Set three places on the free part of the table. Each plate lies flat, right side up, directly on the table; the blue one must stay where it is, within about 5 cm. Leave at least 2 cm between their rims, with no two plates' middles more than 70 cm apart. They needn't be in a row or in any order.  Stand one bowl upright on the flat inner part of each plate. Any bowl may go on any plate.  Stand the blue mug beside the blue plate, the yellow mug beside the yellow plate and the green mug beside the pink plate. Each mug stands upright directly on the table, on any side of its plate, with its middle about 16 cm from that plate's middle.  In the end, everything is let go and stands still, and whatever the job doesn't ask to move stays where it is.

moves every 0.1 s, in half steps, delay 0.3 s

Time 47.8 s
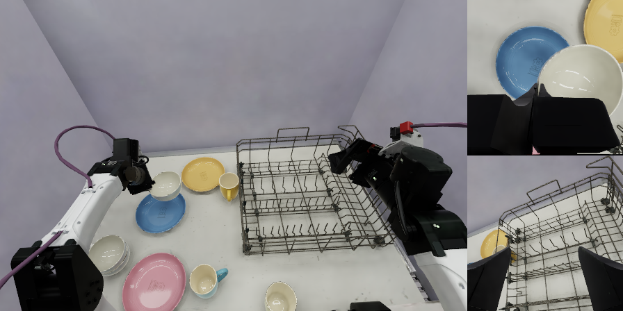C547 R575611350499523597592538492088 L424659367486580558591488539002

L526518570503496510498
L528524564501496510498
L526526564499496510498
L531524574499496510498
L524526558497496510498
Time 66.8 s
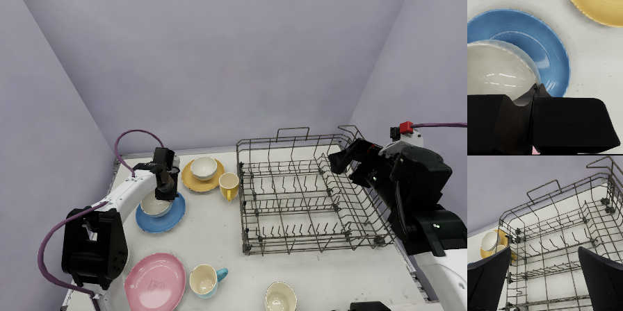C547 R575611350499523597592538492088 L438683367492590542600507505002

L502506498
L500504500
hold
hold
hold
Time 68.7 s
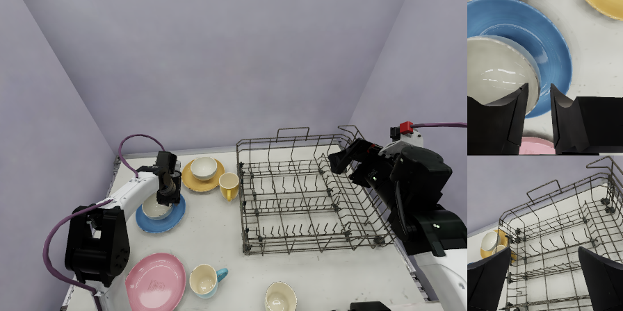C547 R575611350499523597592538492088 L438687365490592538599508507027

L462428433
L453448423504502502500
L447470422
L443484412
L454482439504504502500
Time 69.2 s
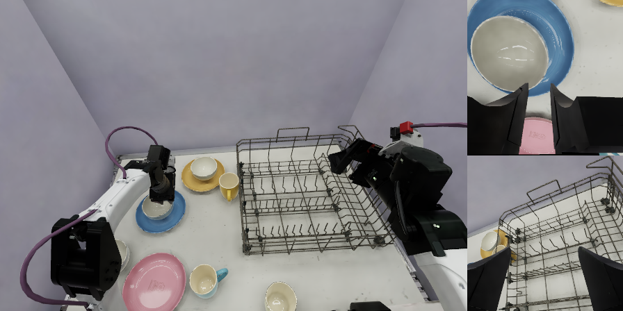C547 R575611350499523597592538492088 L436675360490592539599507508027

L455474447510506503500
L457472447512506503500
L450478431510506503500
L457476445510506503500
L457482451510506503500
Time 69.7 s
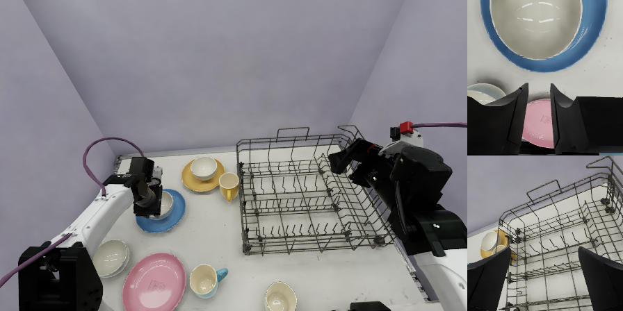C547 R575611350499523597592538492088 L428674346488593536599509509027

L457494449508506503500
L452506437506506502500
L459502447506506502500
L466500464510508503500
L473502476510510503500
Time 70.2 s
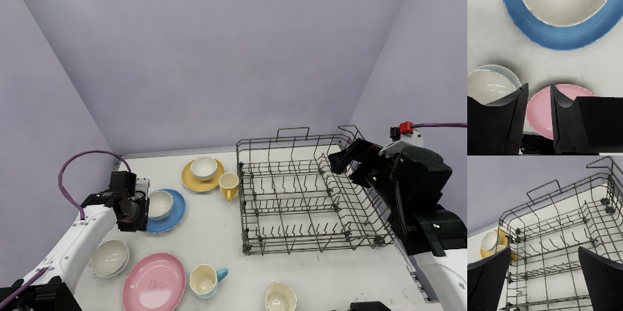C547 R575611350499523597592538492088 L420673334487592537599510509027

L475510478508508503500
L477508481508506503500
L481502487510506503500
L482496493510506501500
L484492495510506501500
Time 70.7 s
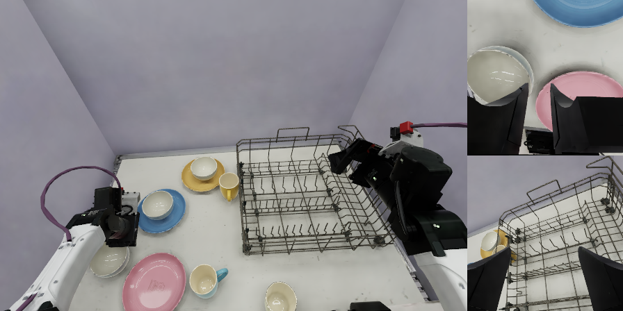C547 R575611350499523597592538492088 L413678322487592536599511509027

L484492495510506501500
L487494491508506503500
L487494489508506503500
L488492493508506503500
L490490497508504501500
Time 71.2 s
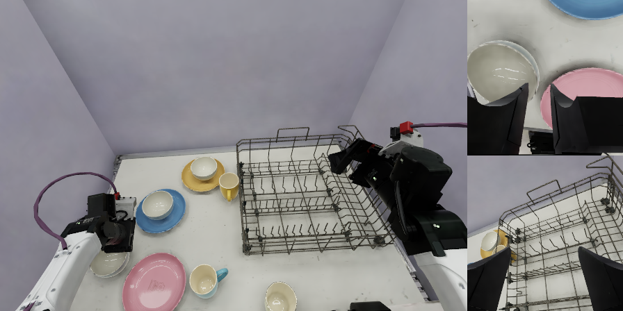C547 R575611350499523597592538492088 L411679320487592537599511509027

L494490502508504501500
L496490504506504500500
L498490504506504500500
L498490504506504500500
L498490504506504500500
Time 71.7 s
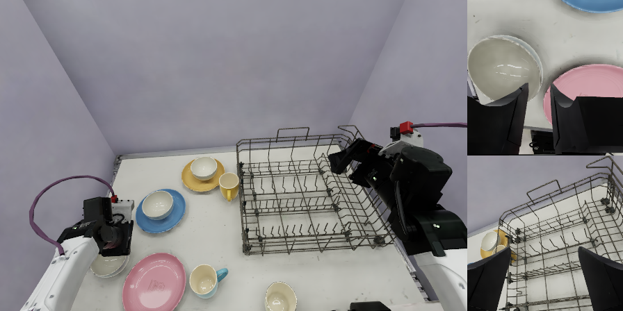C547 R575611350499523597592538492088 L409679318486592538599511508027

L498494504
hold
hold
hold
hold
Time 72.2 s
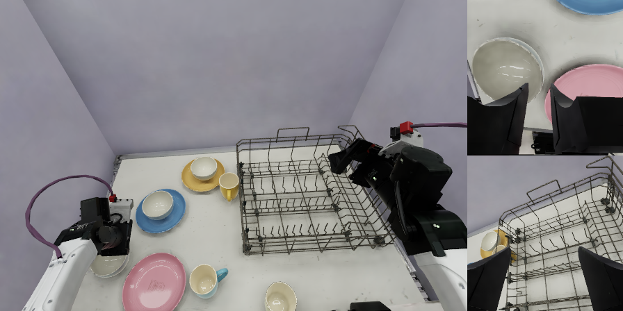C547 R575611350499523597592538492088 L409678318487590541599511507027

L498518496
L498532494
L498552494
L500560498
L498550506
L497540512
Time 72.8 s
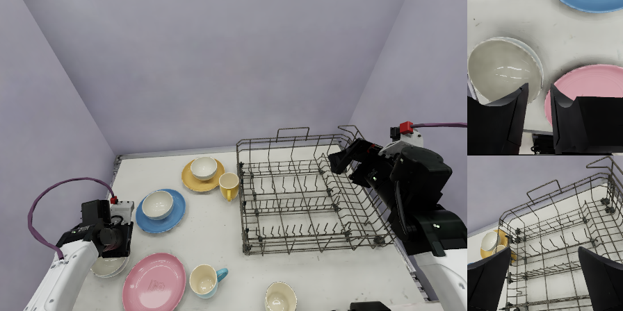C547 R575611350499523597592538492088 L409681317487591540599511506027

L495520516504500502472
L495508514504500502472
L497504510502500500482
L498504506
L496504504
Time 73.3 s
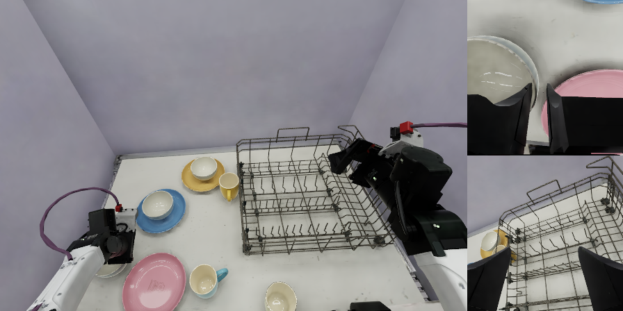C547 R575611350499523597592538492088 L409689317488591540599511506010

L496502504
L496490504
L496478502
L498460502
L498444502
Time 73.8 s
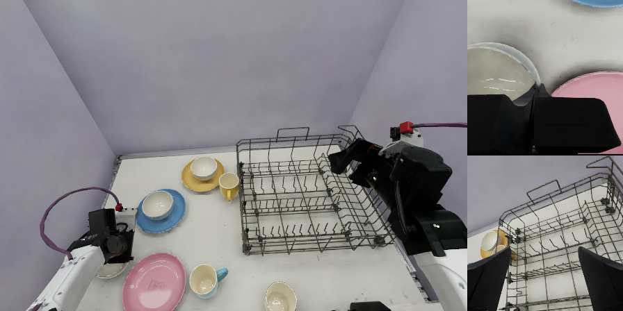C547 R575611350499523597592538492088 L409689317488590541599511506003

L496438504
L495436510
L496450508506498502498
L498460504
L498464504506498502498
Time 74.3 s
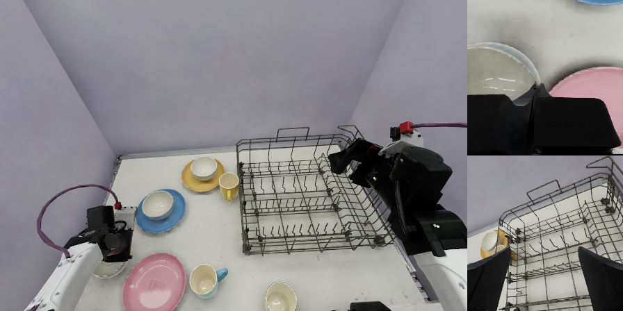C547 R575611350499523597592538492088 L410687317489592539599510506003

L496464508506498504498
L496466508506498504498
L495466510508498504498
L497468512508498503498
L497476510506500502498
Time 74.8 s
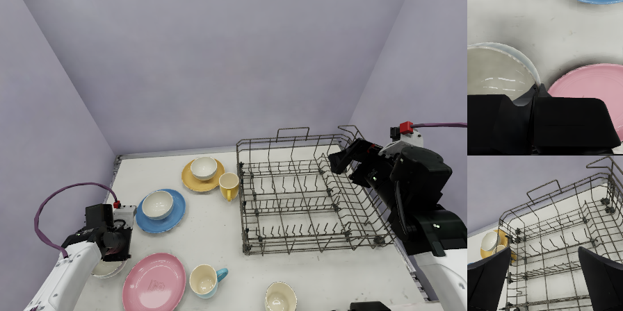C547 R575611350499523597592538492088 L410685316489592538599510506003

L498490504
hold
L500506496
L500504498
hold
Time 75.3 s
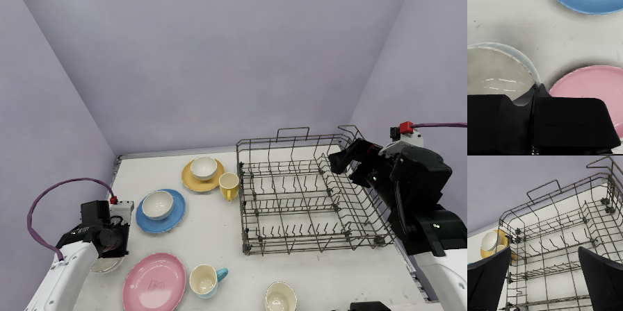C547 R575611350499523597592538492088 L409680318488590542599511506003

L500504498
hold
L500504500
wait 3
L519496491
L539488480
L562478470498498498498
L579468461
L581468453496496494498
